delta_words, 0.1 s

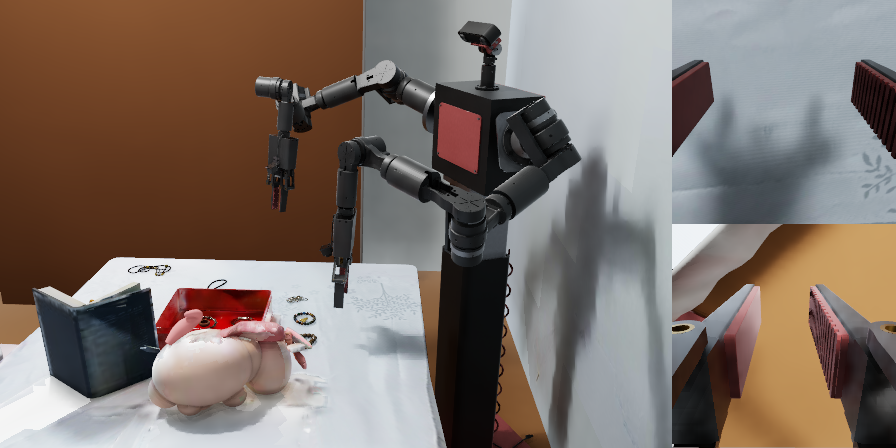R -179 699 2084, -9 99 -9, -73 0 69, 27. L 12 751 1537, -5 100 0, 13 1 99, 73. Camera 847, 0 34 94, 100 0 0

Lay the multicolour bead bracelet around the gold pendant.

R right 0 tipaway 0 open 1 L right 52 up 17 near 42 ccw 3 tipleft 1 open 1
